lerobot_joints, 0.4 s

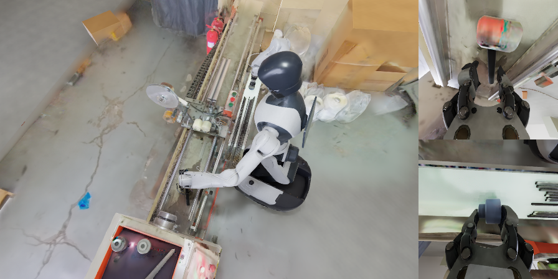R joints -137 41 74 -91 -151 11 -19, 287 -516 128, 0 0 -100, -22 98 0, 46. L joints 51 -36 -48 -47 84 -55 -21, 388 593 75, 12 6 -99, -84 -53 -13, 38. Camera 78 818 1655, 19 -39 -90, -90 -44 0
{"right_j1.pos": -137.0, "right_j2.pos": 41.5, "right_j3.pos": 74.4, "right_j4.pos": -91.1, "right_j5.pos": -151.0, "right_j6.pos": 11.3, "right_j7.pos": -18.9, "right_grip.pos": 38, "left_j1.pos": 50.8, "left_j2.pos": -35.8, "left_j3.pos": -48.1, "left_j4.pos": -46.8, "left_j5.pos": 83.7, "left_j6.pos": -55.5, "left_j7.pos": -21.0, "left_grip.pos": 31}

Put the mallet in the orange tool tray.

{"right_j1.pos": -137.0, "right_j2.pos": 41.5, "right_j3.pos": 74.4, "right_j4.pos": -91.1, "right_j5.pos": -151.0, "right_j6.pos": 11.3, "right_j7.pos": -18.9, "right_grip.pos": 0, "left_j1.pos": 47.6, "left_j2.pos": -41.6, "left_j3.pos": -43.8, "left_j4.pos": -35.5, "left_j5.pos": 91.1, "left_j6.pos": -52.1, "left_j7.pos": -11.8, "left_grip.pos": 31}
